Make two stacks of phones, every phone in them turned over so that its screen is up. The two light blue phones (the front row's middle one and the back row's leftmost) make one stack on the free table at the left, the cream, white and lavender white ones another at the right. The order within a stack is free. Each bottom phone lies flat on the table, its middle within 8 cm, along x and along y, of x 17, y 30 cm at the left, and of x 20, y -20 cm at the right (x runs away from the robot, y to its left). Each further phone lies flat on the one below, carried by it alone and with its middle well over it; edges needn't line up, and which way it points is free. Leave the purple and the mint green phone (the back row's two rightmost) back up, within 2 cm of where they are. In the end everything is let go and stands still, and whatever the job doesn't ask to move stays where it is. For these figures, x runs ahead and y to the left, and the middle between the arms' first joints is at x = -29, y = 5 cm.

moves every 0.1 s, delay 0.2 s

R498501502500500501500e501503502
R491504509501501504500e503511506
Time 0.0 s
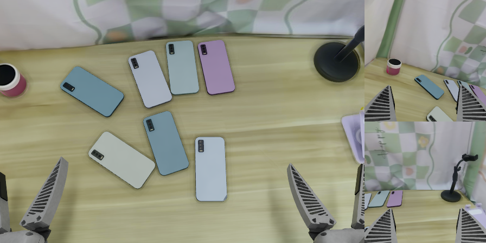C572 R568648274500535594600499500119e547610111 L437648273498534594594468513119e456609109

R478508519501501509500e506523513
R464512528501500512500e509534521
R450514535500498513500e512542529
R436516538499496512500e515547537
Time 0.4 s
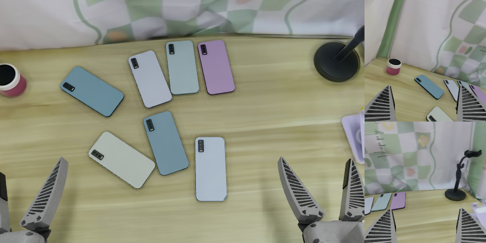C572 R562651278498535594600508499119e549615115 L437648273498534594594468513119e456609109

R424516537497493510500e517548545
R416517533496489506500e519546551
R414517527496487500500e520543556
R420518520496486495500e521537559
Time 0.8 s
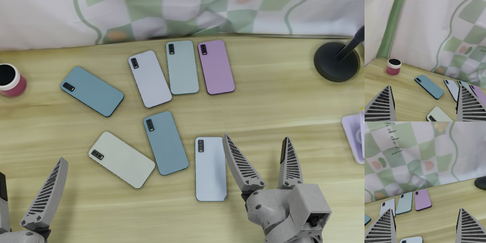C572 R535659291486538592597525504119e554631129 L437648273498534594594468513119e456609109

R431519513496485490500e522531560
R446520509497486486500e521524558
R462519507499488485500e519517552
R477517506500491485500e517511544
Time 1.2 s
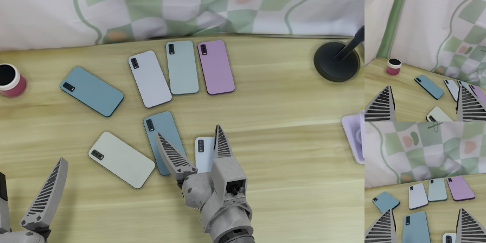C572 R504668296472546584596519521119e561645150 L437648273498534594594468513119e456609109

R488514505501494487500e513507534
R495508504501496492500e508504522
R499503503500498496500e504502510
hold
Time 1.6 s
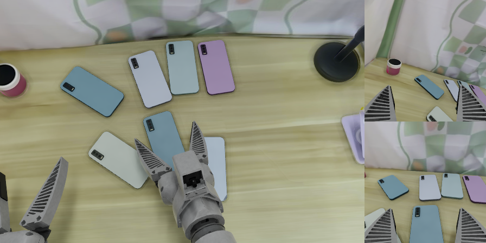C572 R494675297472552581595501532119e566649165 L437648273498534594594468513119e456609109

hold
R498501499
R498501499
hold
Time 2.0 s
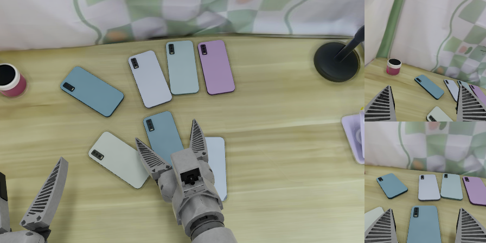C572 R494675297472552581595500533119e567650168 L437648273498534594594468513119e456609109

hold
hold
R499502499500500500468
R500505499500500500468
R501506500501500500486
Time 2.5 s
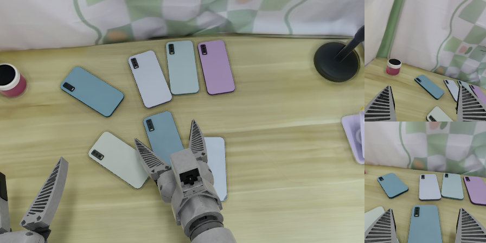C572 R494676297472553580594500533110e567650168 L437648273498534594594468513119e456609109

R502506500
R502507499
R502507500
R501507499
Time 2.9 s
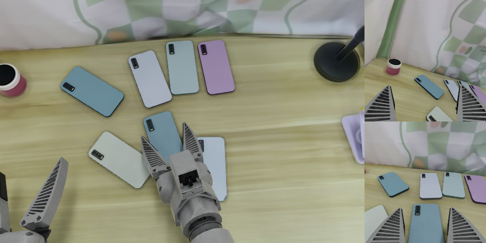C572 R494678297472552581594500533085e568650167 L437648273498534594594468513119e456609109

R502507499
R502507499
R502507500
R501507499
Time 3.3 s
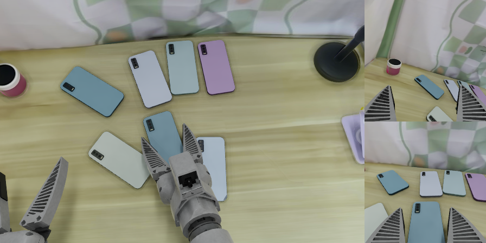C572 R494680297472552581594500533085e569649167 L437648273498534594594468513119e456609109

R502507499
R502507499
R502507500
R501507499
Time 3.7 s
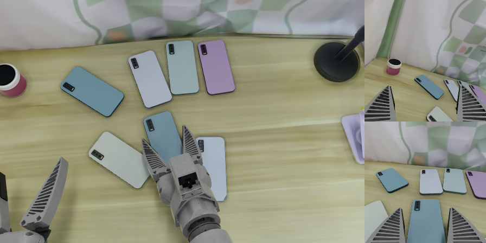C572 R494682297472552581594500533085e570649166 L437648273498534594594468513119e456609109

R501506499
R502506499
R502507500
R502507499
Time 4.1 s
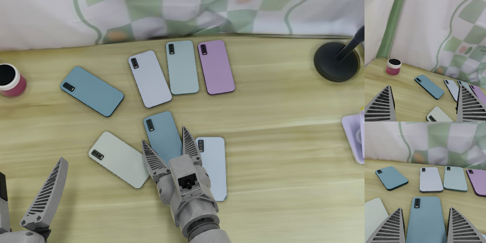C572 R494684297472552581594500533085e571649166 L437648273498534594594468513119e456609109

R501507499
R501507499
R502507499
R502505499
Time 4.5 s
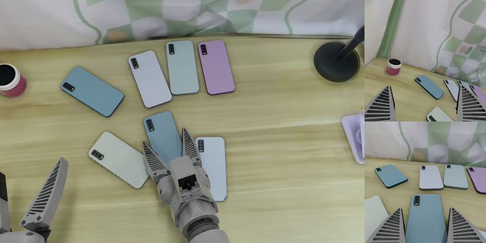C572 R493687297472552581594500533085e571649165 L437648273498534594594468513119e456609109

R502504499
R501504500
R501504500
R501503500
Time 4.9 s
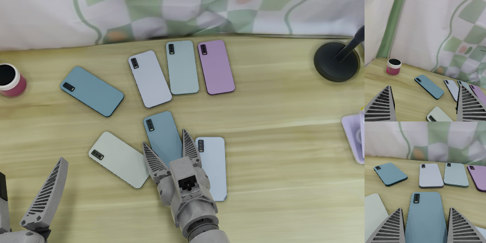C572 R494688297472552580594500533085e572649165 L437648273498534594594468513119e456609109

R502502500
R502503500
R502504499
R500500500
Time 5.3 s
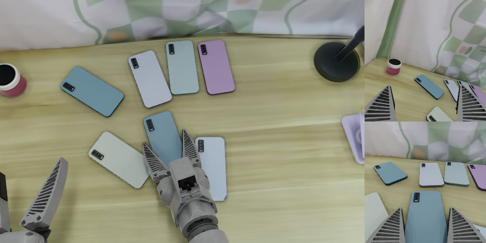C572 R494689297472552581594500533085e572649165 L437648273498534594594468513119e456609109

hold
R500499500
R500498500
R500499499
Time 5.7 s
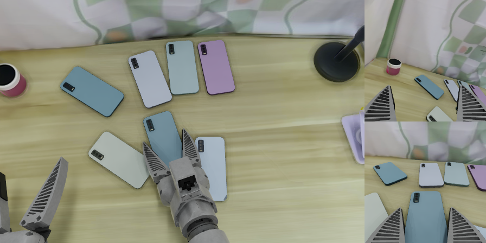C572 R494689297472552581594500533086e572649165 L437648273498534594594468513119e456609109

R500499500
hold
R501498499500500501466
R501498499500500501466
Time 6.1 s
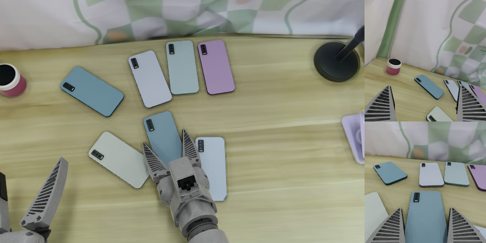C572 R494689297472552581594500533086e571649165 L437648273498534594594468513119e456609109

R501499499500500500483
R501500500500500500484
R501500500500500500484
hold
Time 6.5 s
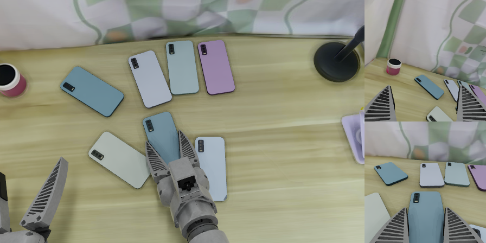C572 R493688297472552580594500533068e571649165 L437648273498534594594468513119e456610109

R501492500 L504499504502502497477
R501484500 L509498507503504495477
R502479503501501504490 L513499511505506491490e478513506
R500477504501502508490 L514500514507509488500e469517508
R499478504501502514490 L515500517507510488500
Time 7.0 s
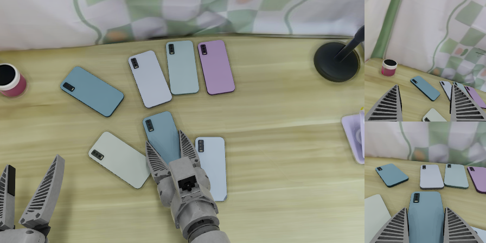C572 R494684297471552581594501533068e571649164 L440647275505530595591460507094e453613111

R499478504501502519490 L516497519506510488500
R501481504501503520490 L518499521505510487500e469526522
R501483503500503520490 L519499522505510487500e465525524
R501485505500503520490 L518500523503510488500
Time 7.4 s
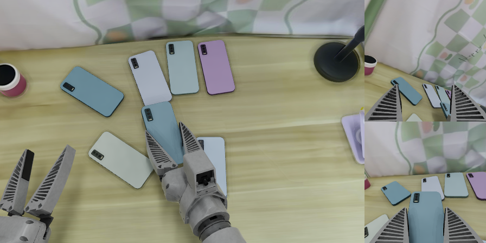C572 R493676299464544582593520531068e572648161 L445647281521520596584446493094e445620116

R501486507500503520490 L519499525503510488500
R501486507500502520490 L522500526502510488500
R503486508500502520490 L521500526501510487500
R503487509500503520490 L521499526501510487500
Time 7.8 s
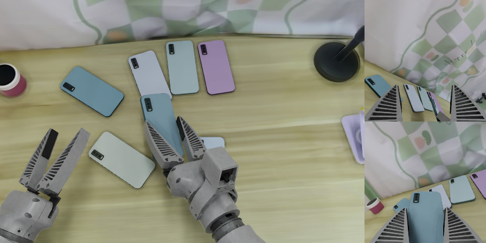C572 R493668301454531583583548528068e571646155 L454647291538510592570432478094e434632129

R502488509500503520490 L521499526500509487500
R502488509500502520490 L523499526499509487500
R504488510500502520490 L523499526499509487500
R504488511499502520490 L523499525498509486500
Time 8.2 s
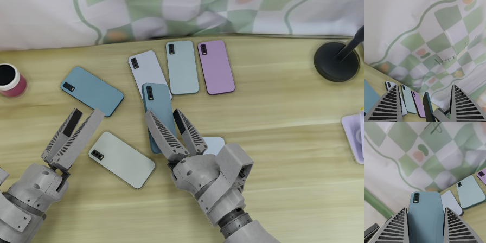C572 R493663304449519584569567527068e568646153 L461648300549503587555421471094e429640142

R504489511499502520490 L523499524497508486500
R503489511499503520490 L523499523497508486500
R504488511500503520490 L523500523496507485500
R504488511500502520490 L522500521495507485500
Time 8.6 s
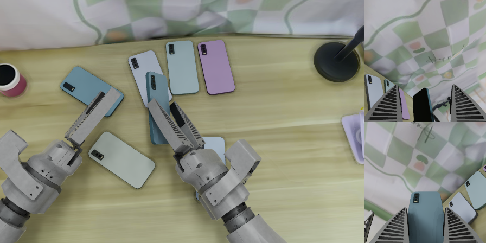C572 R493658308448504585545586524068e562646153 L471648310560494580532410469094e428646159

R504489511499502520490 L522500519495507485500
R503489511499502520490 L522500517494506485500
R504489510499502520490 L522499515494505484500
R504493507499502512490 L515499509496503490500
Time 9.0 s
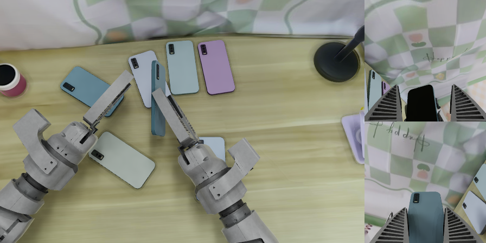C572 R493654311450491586519596522068e556647155 L479649318564487575510404474094e429649171

R502494506500501507490 L513499507497502494500
R502493505500501506490 L514499506498502494500
R501494505500501505490 L515500505498501495500
R501496503500500503490 L512499502
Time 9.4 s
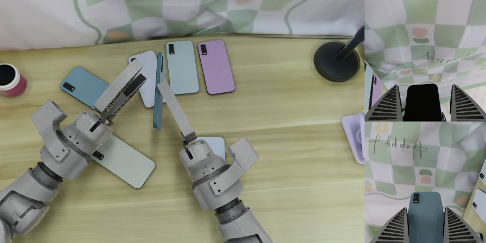C572 R494651313453486587507598520068e553647156 L484649321565483574499402479094e432650177

R501497502 L510498500e499500499
R501498501 L507498500e497499499
R501499501 L503501500
R501499501 L505500500
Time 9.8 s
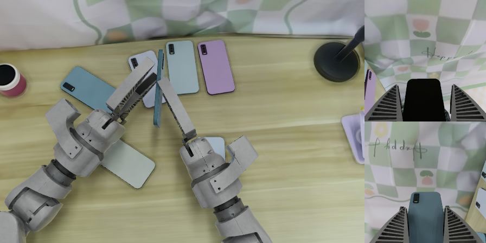C572 R494650313453484587504598520068e552647157 L489649322565482574496402480094e434650178

R501498501 L504500500
L504500501
L505501501
L504501500
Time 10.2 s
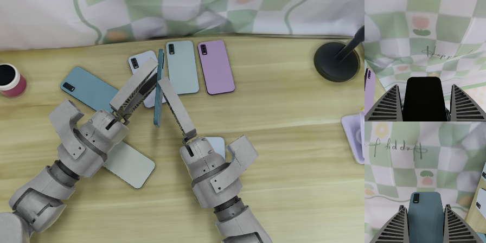C572 R494650313453484587504598520068e552647157 L491649322565482574495402480094e434650177

hold
hold
hold
hold
